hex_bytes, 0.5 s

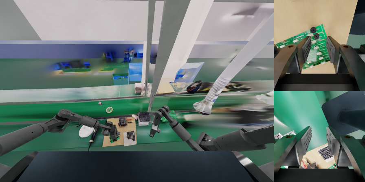R 144 766 255, 0 100 0, -39 0 -92, 29. L -214 928 265, 0 100 -2, 11 -2 -99, 31. Base. Camera 956, 0 68 73, 100 -1 0

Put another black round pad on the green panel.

8008008008008008009F87F281156B7FB7F77F7C58800800800
